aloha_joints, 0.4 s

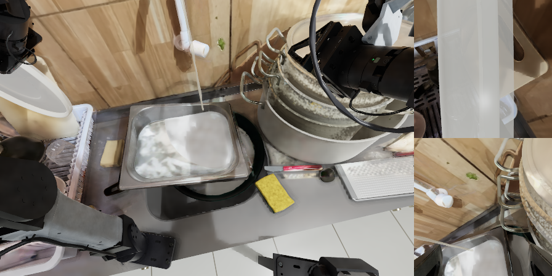R joints 6 68 72 -32 -23 33, 354 -123 482, 76 48 -44, 11 -76 -64, 69. L joints 23 95 112 -72 -44 -46, 297 483 508, 11 81 -58, 99 -12 2, 12. Camera 34 -4 716, 50 15 -86, 15 -98 -9
[0.400, 1.657, 1.962, -1.253, -0.774, -0.797, 0.12, 0.112, 1.192, 1.252, -0.563, -0.404, 0.582, 0.71]

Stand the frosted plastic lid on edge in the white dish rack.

[0.443, 1.771, 1.752, -0.906, -1.077, -0.738, 0.00, 0.112, 1.192, 1.252, -0.563, -0.404, 0.582, 0.72]
